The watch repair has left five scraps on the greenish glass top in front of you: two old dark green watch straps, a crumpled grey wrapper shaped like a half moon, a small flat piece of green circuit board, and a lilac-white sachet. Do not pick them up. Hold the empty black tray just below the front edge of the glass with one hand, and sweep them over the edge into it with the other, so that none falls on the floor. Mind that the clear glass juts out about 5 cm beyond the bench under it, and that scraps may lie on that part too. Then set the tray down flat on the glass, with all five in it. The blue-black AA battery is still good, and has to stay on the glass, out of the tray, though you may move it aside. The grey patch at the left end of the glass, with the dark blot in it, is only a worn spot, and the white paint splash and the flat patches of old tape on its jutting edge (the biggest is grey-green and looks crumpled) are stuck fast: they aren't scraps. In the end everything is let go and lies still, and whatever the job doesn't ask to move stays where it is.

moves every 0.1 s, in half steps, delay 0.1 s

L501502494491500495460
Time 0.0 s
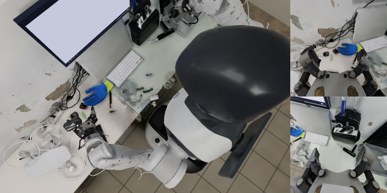C577 R527662407426558533542501591121e639665371 L417686273445527579582503557120e514715208

L502506490480502488460
L503500485468502483460
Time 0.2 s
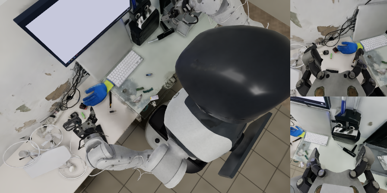C577 R527662407426558533542501591121e639665371 L418688272446533578582502557099e512715207

L503502479458502477460
L505498478455504477460e381426406
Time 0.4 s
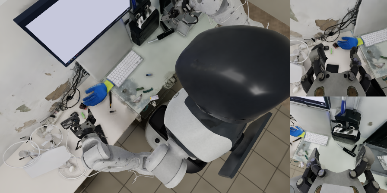C577 R527662407426558533542501591121e639665371 L418689270450547573583502556070e504712203

L502500477456504474469e374374353
L502512470450504474485
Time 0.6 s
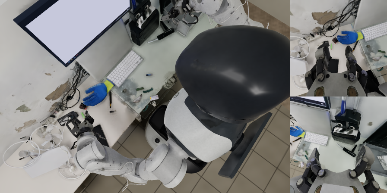C577 R527662407426558533542501591121e639665371 L419688268456561566584502554042e492703193

L501520466447504473495
L502516465450504474500e414310433
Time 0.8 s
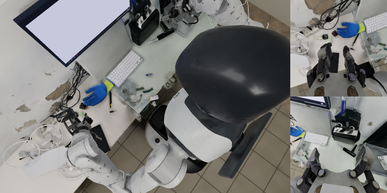C577 R527662407426558533542501591121e639665371 L420690266465576555585502552033e480687180

L501514460451502475500e431312463
L503524451451502475500
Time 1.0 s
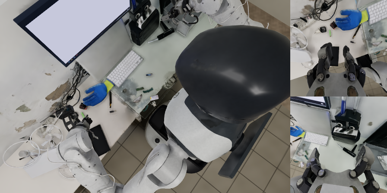C577 R527662407426558533542501591121e639665371 L422692263475587542587501550032e472669174

L507530442451502475500
L522550433462502479500e495406491
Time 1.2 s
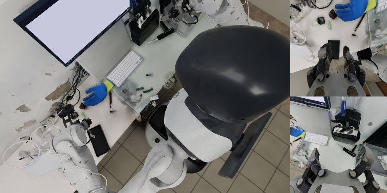C577 R527662407426558533542501591121e639665371 L423694260482594529588502548032e468656174

L536570411470502483500e522426467
L544590399492500494500e570420427
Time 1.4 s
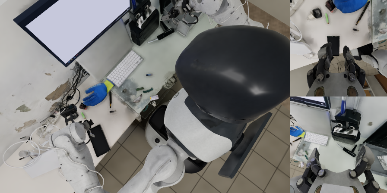C577 R527662407426558533542501591121e639665371 L425699255488597520589501546032e468648173

L547590415512500505500
L551582430523502509500
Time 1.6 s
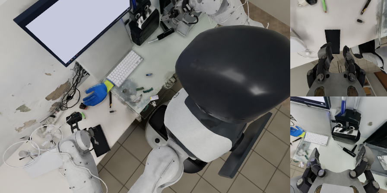C577 R527662407426558533542501591121e639665371 L429708247488597522589501546032e475640166

L555586432524502511500
L558590429524502511500e579418477
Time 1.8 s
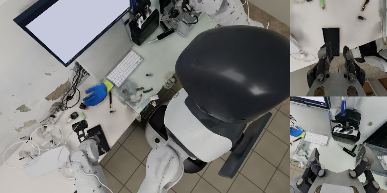C577 R527662407426558533542501591121e639665371 L432715241483593532589501545032e485633159

L562590431526502510500e555432491
L553574438518500503500
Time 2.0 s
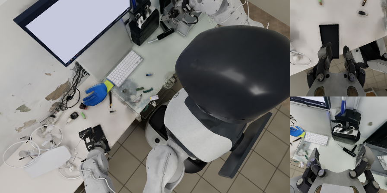C577 R527662407426558533542501591121e639665371 L437723236477588542590502544032e492626157

L542556453511500501500
L518526478
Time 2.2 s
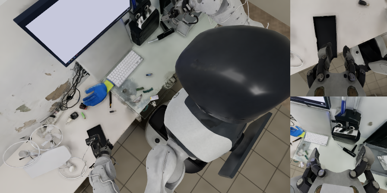C577 R527662407426558533542501591121e639665371 L442730231476584548590501543032e495622157

L507512484
L499502496
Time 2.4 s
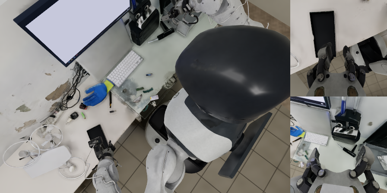C577 R527662407426558533542501591121e639665371 L443732229476584549590500543032e495622157

L499502496
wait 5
L493520495500498500500
L487542490
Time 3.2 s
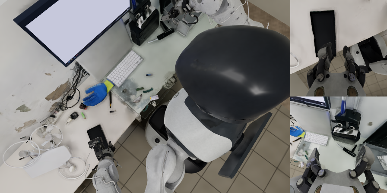C577 R527662407426558533542501591121e639665371 L443733228476584549590501544032e495622157

L488558492500498497500
L488560492
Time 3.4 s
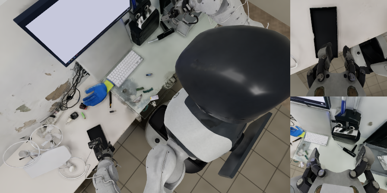C577 R527662407426558533542501591121e639665371 L441737227475584549590501544032e492625157

L495544497
L500526500
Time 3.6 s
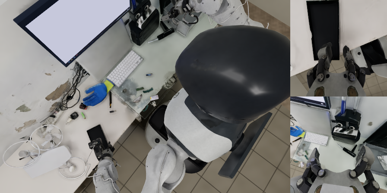C577 R527662407426558533542501591121e639665371 L440742226475584549589500545032e489628158

L501512502
L501504502
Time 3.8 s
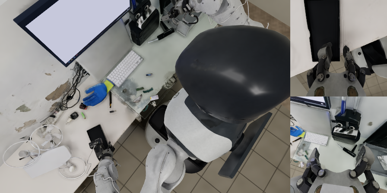C577 R527662407426558533542501591121e639665371 L440744226476584548589500545032e488629158

hold
L501500504
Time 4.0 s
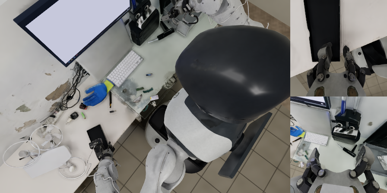C577 R527662407426558533542501591121e639665371 L440745226476584548589500545032e488629158

L501500504
L503500503
hold
L501504502
L501508502
L500510500
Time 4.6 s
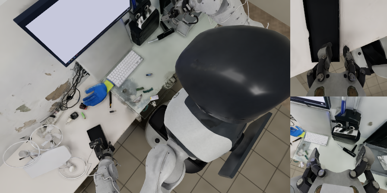C577 R527662407426558533542501591121e639665371 L440745226476584549589500545032e487629158

L499510498
L500500500
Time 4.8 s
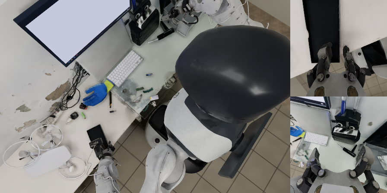C577 R527662407426558533542501591121e639665371 L440745226476584549589500545032e487630159

L500500500
L500498500
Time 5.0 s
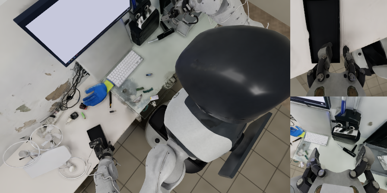C577 R527662407426558533542501591121e639665371 L440745227476584549589500545031e487630159

hold
hold
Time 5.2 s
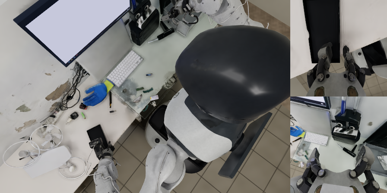C577 R527662407426558533542501591121e639665371 L440745226476584549589500545031e487630159

hold
L500500500501500502468
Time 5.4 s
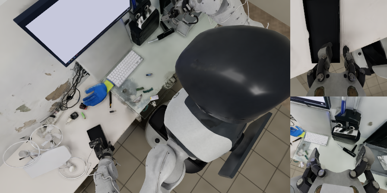C577 R527662407426558533542501591121e639665371 L440745226476584549589500545031e487630159

L500500500501500502468
L502500499500500500481
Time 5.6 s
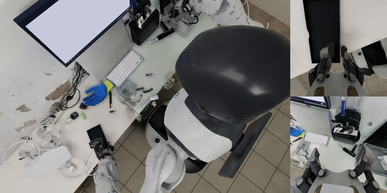C577 R527662407426558533542501591121e639665371 L440745227476584549589500545011e487630159

hold
L500490500
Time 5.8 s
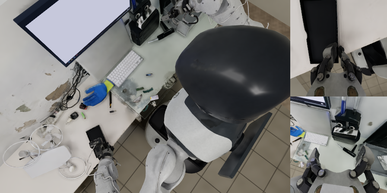C577 R527662407426558533542501591121e639665371 L440745226476584549589500545002e487630159

L500482500
L498470501
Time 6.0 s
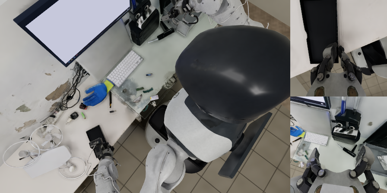C577 R527662407426558533542501591121e639665371 L440745226476584549589500545002e488629158

L498462501
L497464503
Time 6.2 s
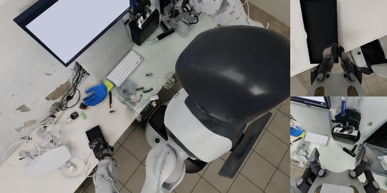C577 R527662407426558533542501591121e639665371 L440742226476584549589500545002e489627158

L497472503
L497484503
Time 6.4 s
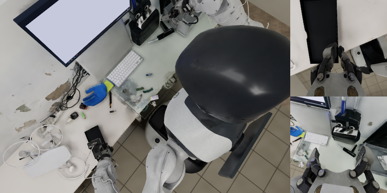C577 R527662407426558533542501591121e639665371 L440738226476584549589500545002e491626157

L498494501
L498498501
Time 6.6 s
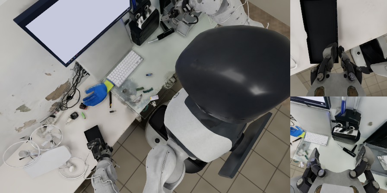C577 R527662407426558533542501591121e639665371 L440737226476584549589500545002e492625157

hold
R495512478500492497460 L521498501501512502498
